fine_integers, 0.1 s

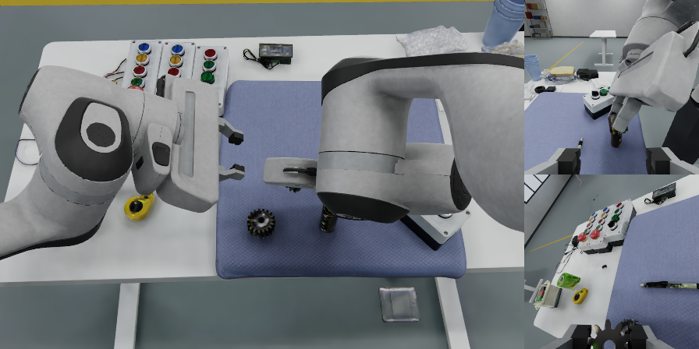R 446 46 210, 44 58 -69, 19 -81 -56, 26. L 453 140 270, 1 -85 -53, -100 -1 1, 47. Camera 37 116 901, 52 -2 -86, -3 -100 0
44576,4610,21025,-24240,-523,-6457,2638,45281,14044,27017,16222,-15974,8897,4686

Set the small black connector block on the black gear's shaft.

43638,5099,18335,-25201,-4560,-5841,0,45210,16662,28981,16188,-16137,8724,4678
